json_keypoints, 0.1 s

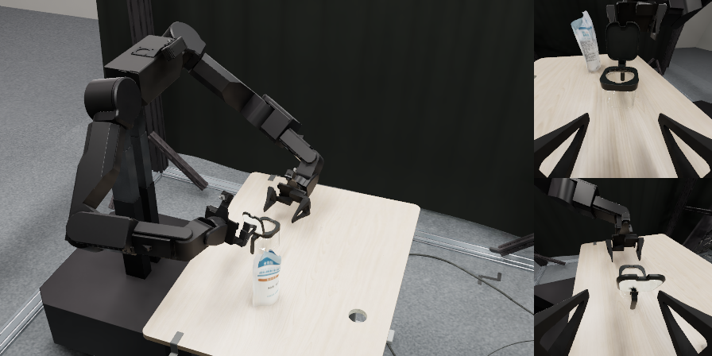R 380 -223 141, 28 89 -36, 95 -30 0, 99. L 443 -53 62, -21 -94 -27, -98 22 1, 98. Camera 910 -1466 1214, -28 78 -56, 94 34 0
{"right": {"points": [346.2, -329.4, 183.7, 323.2, -204.7, 140.7, 436.4, -240.4, 140.4]}, "left": {"points": [468.4, 59.8, 94.5, 385.2, -40.0, 62.6, 500.7, -65.9, 61.9]}}

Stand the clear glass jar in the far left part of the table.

{"right": {"points": [351.2, -310.1, 191.2, 325.9, -187.7, 142.7, 440.3, -222.7, 142.2]}, "left": {"points": [459.7, 80.2, 98.0, 381.1, -23.2, 64.5, 499.2, -43.4, 64.0]}}
